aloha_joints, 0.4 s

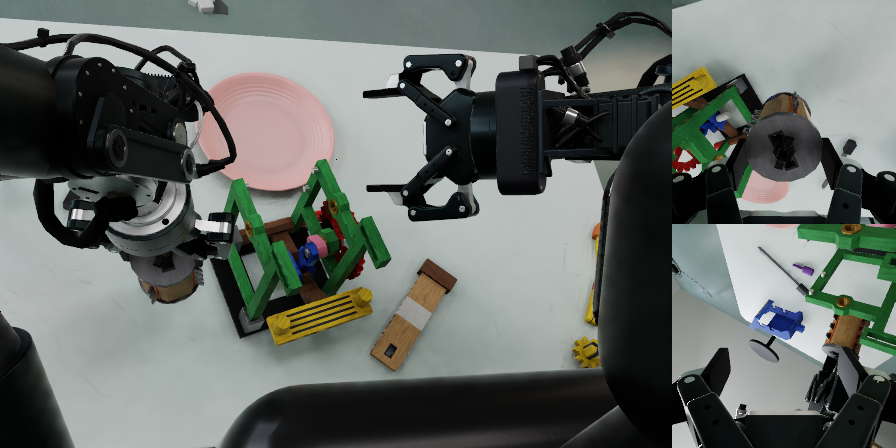R joints 111 -46 -16 113 -116 19 15, 363 -41 305, 37 64 -67, -86 -5 -51, 84. L joints -125 27 51 -110 8 -19 19, 309 144 181, 13 -18 -98, 20 97 -15, 67. Camera 3 203 857, 42 -30 -85, -15 -95 27
[-2.175, 0.476, 0.890, -1.927, 0.136, -0.329, 0.337, 0.77, 1.946, -0.806, -0.271, 1.974, -2.020, 0.339, 0.263, 0.96]

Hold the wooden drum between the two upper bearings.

[-2.341, 0.659, 0.886, -2.063, 0.312, -0.317, 0.279, 0.59, 1.946, -0.804, -0.271, 1.972, -2.018, 0.339, 0.265, 0.96]
